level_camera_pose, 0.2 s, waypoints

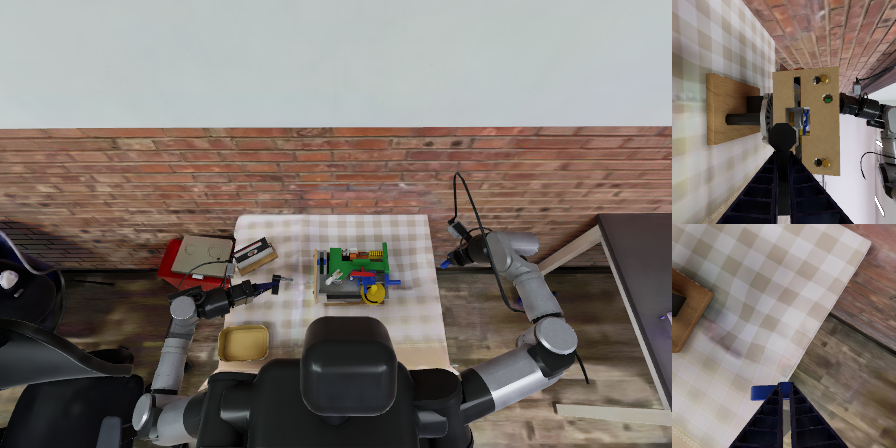R 393 1097 425, -30 91 28, 82 9 56, 8. L -199 1089 325, 86 26 44, 28 -96 1, 10. Camera 1296, 0 89 45, 100 0 0
R598774356470591528582509556008 L450772331586526544528404501010

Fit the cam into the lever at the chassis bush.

R598774356470591529582509556000 L453771333587520545522402501003
